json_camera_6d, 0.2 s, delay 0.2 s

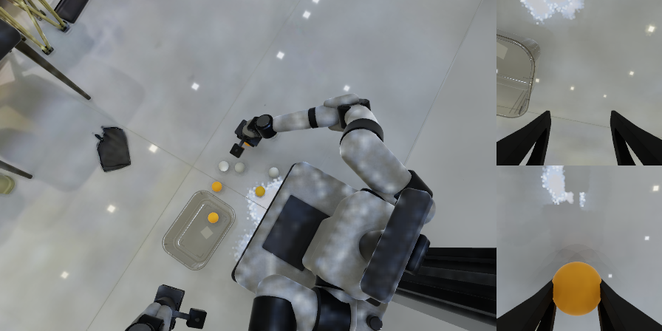R 5 -103 1266, -1 25 97, -84 -53 13, 33. L -217 395 890, 0 26 97, -27 93 -25, 53. Camera 1239, 0 -25 -97
{"right": {"position": [0.005, -0.103, 1.266], "rotation": [-0.546, 0.809, -0.220, -0.838, -0.531, 0.128], "gripper": 0.033}, "left": {"position": [-0.217, 0.395, 0.890], "rotation": [0.964, 0.258, -0.068, -0.266, 0.931, -0.249], "gripper": 0.053}}

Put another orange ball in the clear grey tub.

{"right": {"position": [0.008, -0.116, 1.232], "rotation": [-0.546, 0.811, -0.211, -0.838, -0.530, 0.132], "gripper": 0.029}, "left": {"position": [-0.217, 0.395, 0.890], "rotation": [0.964, 0.258, -0.068, -0.266, 0.931, -0.249], "gripper": 0.053}}
